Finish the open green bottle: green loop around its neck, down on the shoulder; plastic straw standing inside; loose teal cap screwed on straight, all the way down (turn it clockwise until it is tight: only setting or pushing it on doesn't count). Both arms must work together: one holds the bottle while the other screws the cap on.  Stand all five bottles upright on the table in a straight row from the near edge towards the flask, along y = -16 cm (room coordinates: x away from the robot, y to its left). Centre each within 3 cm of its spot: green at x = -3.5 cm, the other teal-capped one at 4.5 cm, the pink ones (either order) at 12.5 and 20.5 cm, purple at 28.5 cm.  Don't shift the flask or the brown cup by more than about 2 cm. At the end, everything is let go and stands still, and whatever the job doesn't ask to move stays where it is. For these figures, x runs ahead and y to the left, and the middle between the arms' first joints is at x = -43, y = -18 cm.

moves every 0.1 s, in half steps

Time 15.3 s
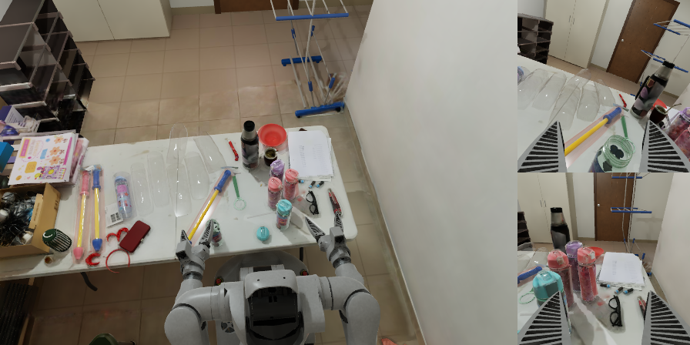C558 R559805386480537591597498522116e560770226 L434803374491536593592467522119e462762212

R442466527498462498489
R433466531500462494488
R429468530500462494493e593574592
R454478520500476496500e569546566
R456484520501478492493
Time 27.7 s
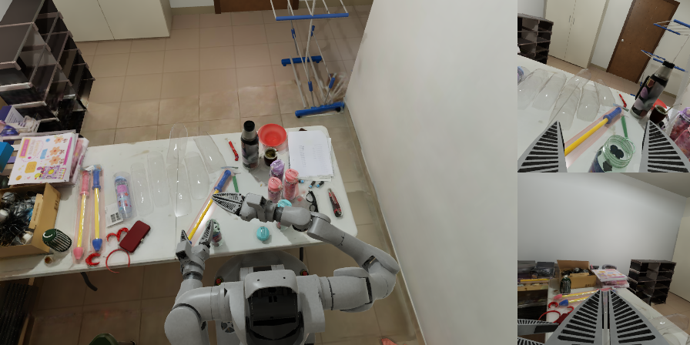C558 R450767387405506531530488595007e597791317 L434803374491536593592467522119e462762212

R475476466499510538500e468548399
R480488472498508530500
R489500485496506520500
R493500491499504516500
R493500493499504514500
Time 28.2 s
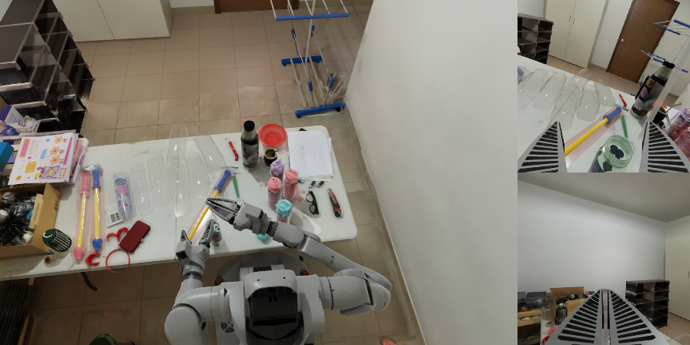C558 R446765382408486535536495593007e592799301 L434803374491536593592467522119e462762212

R493502493499504512500
R492504495499504512500
R496504498499502510500
R498504500
R498502496
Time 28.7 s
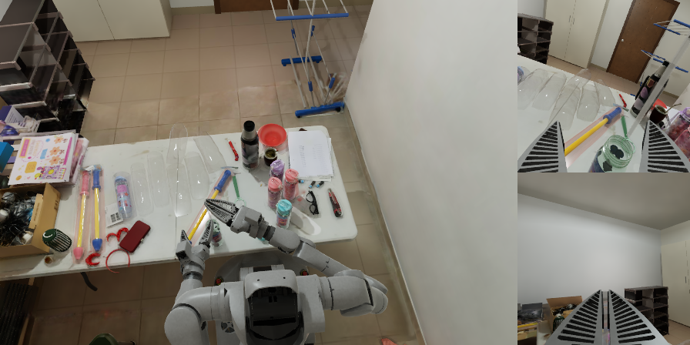C558 R445765382410479537539498592007e589800297 L434803374491536593592467522119e462762212

R498502496
R498502496
R498502496
R500502496
R500502496
R500502496
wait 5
R500506500 L492500497
R500512500 L486500497
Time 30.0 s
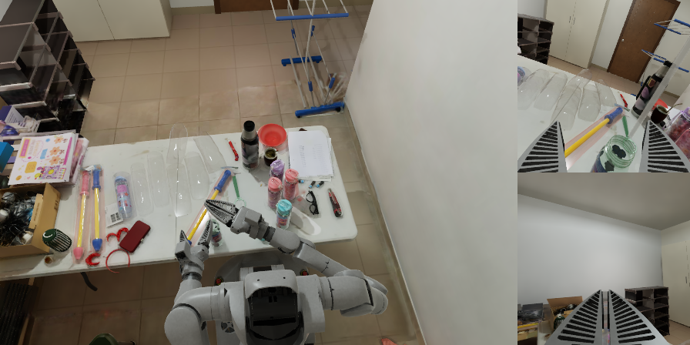C558 R445766381410479537538498592007e589800296 L432804373490536593592467522119e462762212

R498534500498502498500 L465500491e467496491
R496552500496502496500 L443498483e455494488
R498544502 L453500486
R500550502498500496500 L462504503498504500500
R498566500498500496500 L455506512496506500500e427532512
